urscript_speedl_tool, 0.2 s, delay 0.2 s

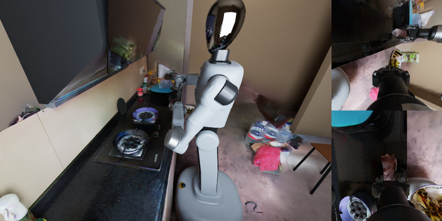R 64 680 1386, -21 98 5, 96 22 -19, 46. L 187 669 1179, 30 56 77, 23 -83 51, 4. Camera 728, 0 48 88, 100 0 0

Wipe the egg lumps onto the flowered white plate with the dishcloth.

speedl(in_tool([0.022, -0.014, 0.012, -0.02, 0.05, -0.01]), a=5) # right
rq_move(253) # right
speedl(in_tool([-0.001, -0.001, -0.027, 0.02, 0.00, -0.06]), a=5) # left
rq_move(255) # left
